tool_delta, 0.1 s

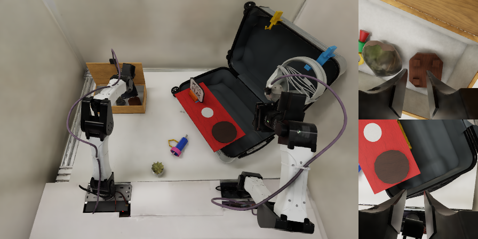R 313 642 380, -4 71 71, 100 0 5, 29. L -267 881 684, -24 83 51, 91 1 41, 30. Camera 950, 1 86 52, 100 -2 0

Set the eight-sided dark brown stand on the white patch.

R500500500500500500501 L497496514499501500499
